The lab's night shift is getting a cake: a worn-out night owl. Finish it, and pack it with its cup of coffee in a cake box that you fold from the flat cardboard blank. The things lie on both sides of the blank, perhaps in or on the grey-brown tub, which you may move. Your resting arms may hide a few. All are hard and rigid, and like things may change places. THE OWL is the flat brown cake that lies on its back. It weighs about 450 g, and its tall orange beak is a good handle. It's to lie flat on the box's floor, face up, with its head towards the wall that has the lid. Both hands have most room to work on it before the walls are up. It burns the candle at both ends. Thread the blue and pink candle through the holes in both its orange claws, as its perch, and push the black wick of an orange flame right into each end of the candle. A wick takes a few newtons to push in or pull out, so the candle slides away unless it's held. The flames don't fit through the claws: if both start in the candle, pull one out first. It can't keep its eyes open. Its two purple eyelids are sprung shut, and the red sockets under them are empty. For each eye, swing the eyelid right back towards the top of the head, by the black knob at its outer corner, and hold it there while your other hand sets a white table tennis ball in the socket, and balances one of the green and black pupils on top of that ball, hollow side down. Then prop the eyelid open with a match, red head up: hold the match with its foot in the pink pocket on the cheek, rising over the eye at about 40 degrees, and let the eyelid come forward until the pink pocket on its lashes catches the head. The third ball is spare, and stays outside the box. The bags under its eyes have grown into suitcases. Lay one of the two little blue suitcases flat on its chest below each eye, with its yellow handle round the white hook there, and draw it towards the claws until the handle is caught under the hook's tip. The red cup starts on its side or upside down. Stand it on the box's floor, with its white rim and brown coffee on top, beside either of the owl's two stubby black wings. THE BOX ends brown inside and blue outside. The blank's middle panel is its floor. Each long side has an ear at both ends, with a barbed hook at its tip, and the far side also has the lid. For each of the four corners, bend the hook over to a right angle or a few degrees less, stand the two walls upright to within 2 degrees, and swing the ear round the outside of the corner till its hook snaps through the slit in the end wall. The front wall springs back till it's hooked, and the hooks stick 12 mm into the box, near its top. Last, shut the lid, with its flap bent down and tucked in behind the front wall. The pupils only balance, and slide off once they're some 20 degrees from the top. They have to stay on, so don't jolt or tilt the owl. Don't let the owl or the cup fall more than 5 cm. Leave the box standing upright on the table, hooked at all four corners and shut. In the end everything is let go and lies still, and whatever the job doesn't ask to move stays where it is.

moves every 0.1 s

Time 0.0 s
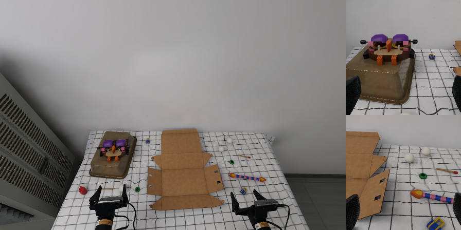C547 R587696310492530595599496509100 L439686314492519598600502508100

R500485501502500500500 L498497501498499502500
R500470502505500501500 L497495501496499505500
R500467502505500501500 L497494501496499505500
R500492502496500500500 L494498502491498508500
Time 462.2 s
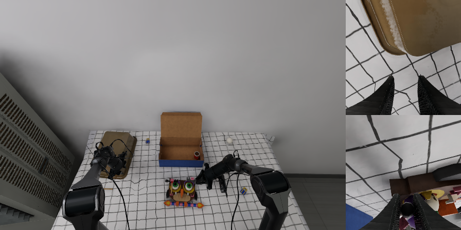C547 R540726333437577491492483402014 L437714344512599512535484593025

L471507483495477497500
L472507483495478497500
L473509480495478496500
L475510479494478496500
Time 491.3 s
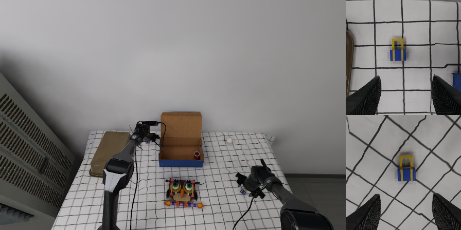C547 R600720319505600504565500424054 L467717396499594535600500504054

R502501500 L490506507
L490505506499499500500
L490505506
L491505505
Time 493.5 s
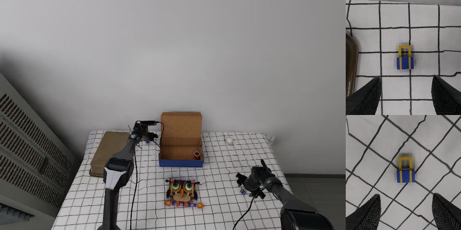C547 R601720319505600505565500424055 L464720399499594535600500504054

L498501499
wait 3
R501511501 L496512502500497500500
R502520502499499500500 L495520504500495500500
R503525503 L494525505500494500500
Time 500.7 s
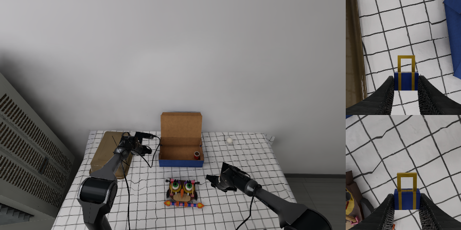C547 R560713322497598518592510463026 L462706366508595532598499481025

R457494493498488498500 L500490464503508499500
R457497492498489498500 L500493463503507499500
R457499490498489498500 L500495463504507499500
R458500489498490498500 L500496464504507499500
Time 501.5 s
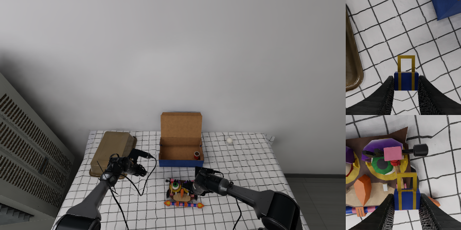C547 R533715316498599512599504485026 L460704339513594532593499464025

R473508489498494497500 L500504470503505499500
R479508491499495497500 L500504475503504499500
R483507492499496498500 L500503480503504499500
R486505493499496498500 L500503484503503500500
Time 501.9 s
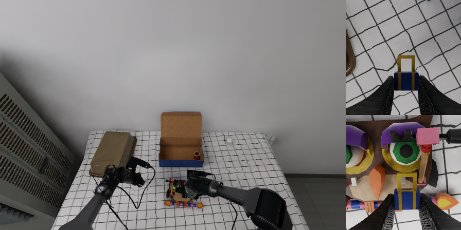C547 R527719314501599510600500490026 L460706330516593532591499459025

R490501496 L500501491503502500500
R493502497 L500500496
R496504497
R497506497
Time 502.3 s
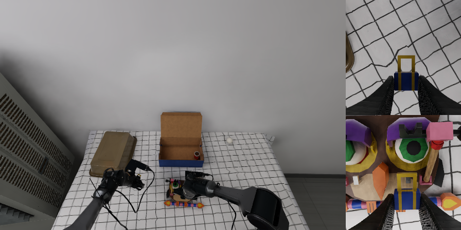C547 R525720313502600510600499491026 L459706328516593533591499458025

R497507498
R497508498
R497509497
R498506497
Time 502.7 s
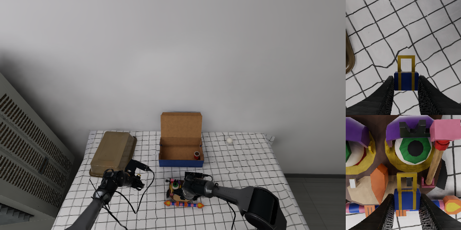C547 R525723313502600510600499491026 L459706328516593534591500458025

R498503497
R498501497
R498500497
R498500498
R498500498
R498500498
R498500498
R498500498
R498500498
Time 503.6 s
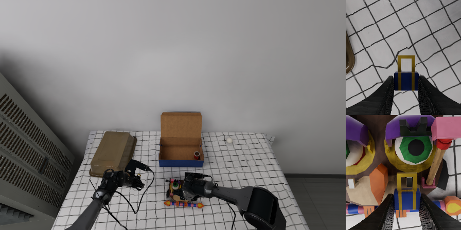C547 R525723313502600510600499492026 L460706328516593534591500458025

R498500498
R499500498
hold
hold
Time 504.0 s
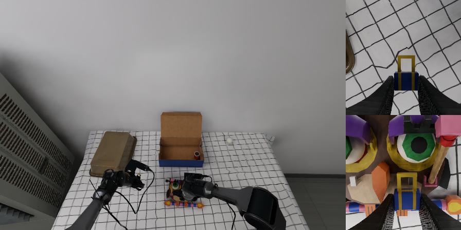C547 R525723312502600510600499492026 L460706328516593534591500458025

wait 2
R502502500
R503503501499500500500
R503504501498501501500
R503505500
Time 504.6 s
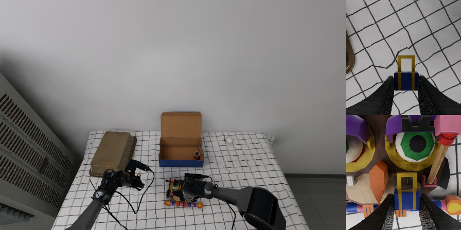C547 R525724312502600509600499493026 L460706328516593534591500458025

R503504500
R502502500
hold
hold
R501503501
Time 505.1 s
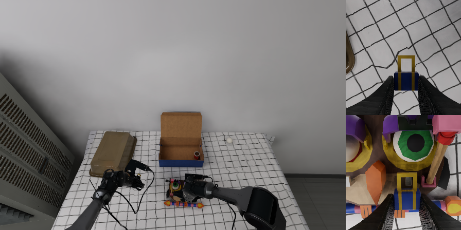C547 R526725312501600509600499492026 L460706328516593534591500458025

R501506501
R501508501
R501509501
R501506501
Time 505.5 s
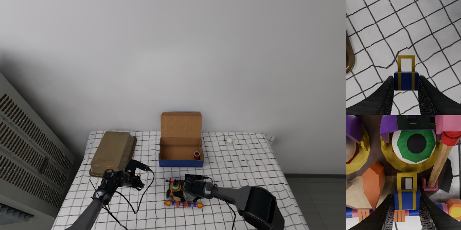C547 R526727312501600509600500492026 L460706328516593534591500458025

R501503501
hold
hold
hold
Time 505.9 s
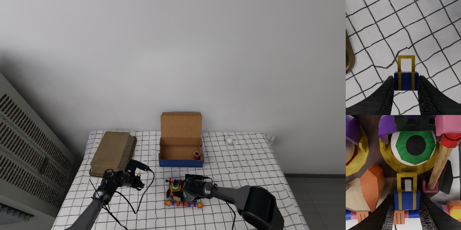C547 R526728312501600508600500492026 L460706328516593534591500458025

hold
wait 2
R500499500495500500500
R499498500490500500500
R499496500486499501500
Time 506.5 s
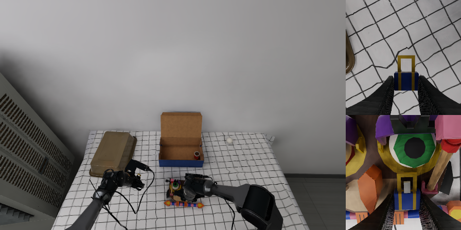C547 R526728312500600502600500492026 L460706328516593534591500458025

R498494501485499501500
R498495500490499501500
R498496500495499500500
R498496498
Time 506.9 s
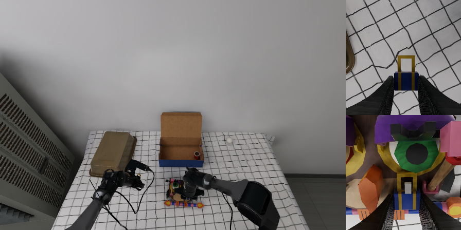C547 R526728312499600491600500492026 L460706328516593534591500458025

R498496495
R498496494
R498496493
R499497492
R499497490
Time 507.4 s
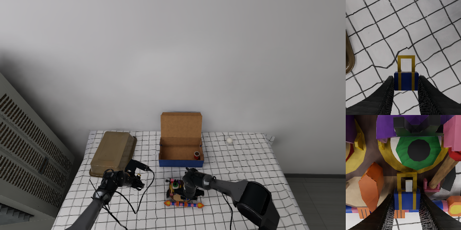C547 R526728311500600491600500493026 L460706328516593534591500458025

R499496492
R499496494
R499497496
R499496496
R499497496504500500500
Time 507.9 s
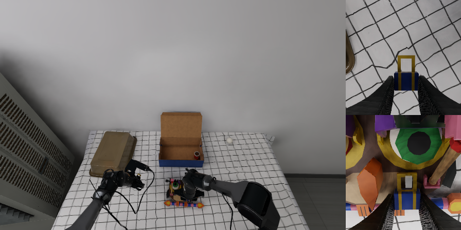C547 R526728310500600491600499493026 L460706328516593534591500458025

R500498496508500500500
R499499497512500500500
R499500498513500500500
R499499498509500500500
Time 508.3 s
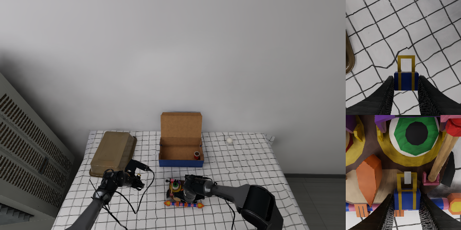C547 R526728310500600502600500492026 L460706328516593534591500458025

R499498498505500500500
R499498498
R500498498
R500498498
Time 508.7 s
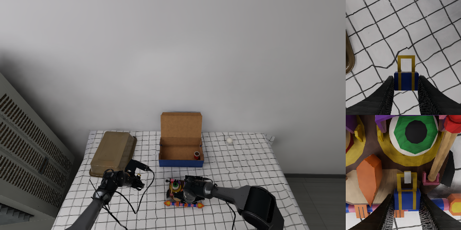C547 R526728310501600504600500492026 L460706328516593534591500458025

R500498498
R500498498
R500498498
R499498498
R499498498
R499498499
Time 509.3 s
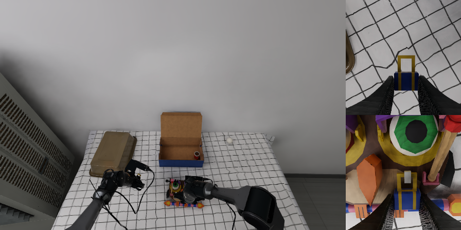C547 R526728310501600505600500492026 L460706328516593534591500458025

R499498499
R499498499
R498498499
R499498499
R499498499
R499498499
R499498499
R499498499
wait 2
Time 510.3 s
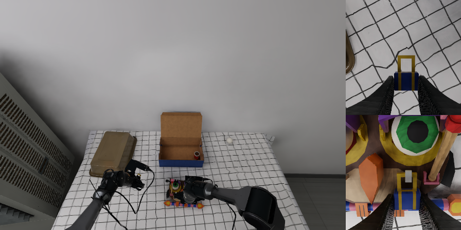C547 R525728309500600505600500493026 L460706328516593534591500458025

hold
R500500500500500500514
R500500500500500500508
hold
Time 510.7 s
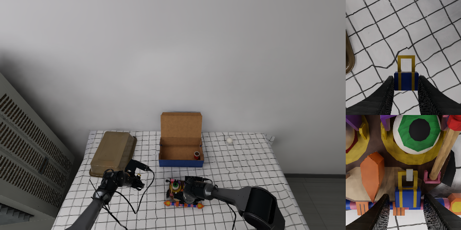C547 R525727309500600505600500493035 L460706328516592534591500458025

hold
hold
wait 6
R500487499
R500474499
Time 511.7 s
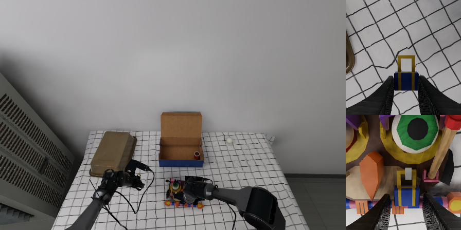C547 R526726309501600505600500493034 L460706328516592534591500458025

R510469508500497502500
R518469517500495504500
R527476524502492505500
R533483525503490505500
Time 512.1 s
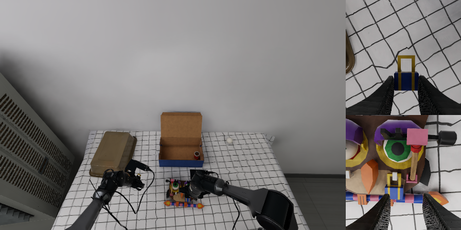C547 R532717314496600506600504497034 L460706328516592534591500458025

R534489522503490505500
R534490521505489505500
R533490521507489506500
R532490521507489506500
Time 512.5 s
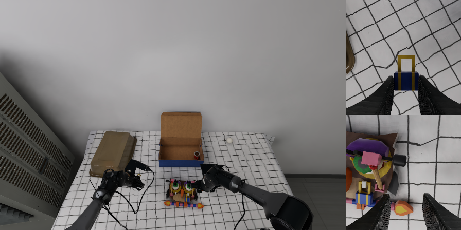C547 R545713319491599509599508508034 L460706328516592534591500458025

R534490519509489505500
R536490518510489504500
R535490516510490503500
R537491514512490502500
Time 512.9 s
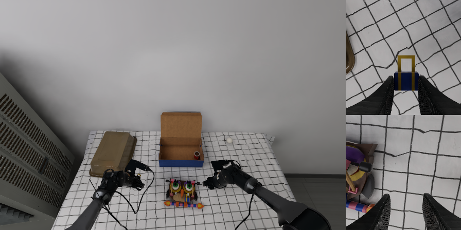C547 R558710323486598516598510519034 L460706328516592534591500458025

R537491512512490501500
R534492510512490500500
R524493509510492499500
R520494507509494499500
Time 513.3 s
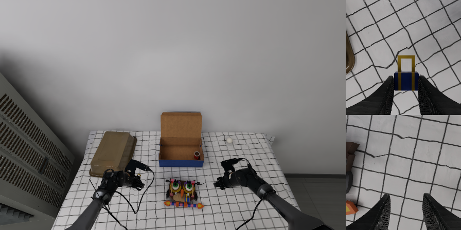C547 R568708325485596525595508529034 L460706328516592534591500458025

R518495506508495499500
R517496505508496499500
R514496505507496498500
R512496505506497499500
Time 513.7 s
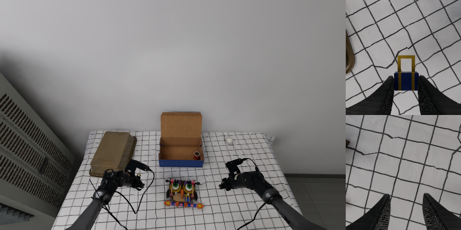C547 R574708325485595529594504533034 L460706328516592534591500458025

R510496506506497499500
R509497505506498499500
R509497505505498499500
R509496505505498499500
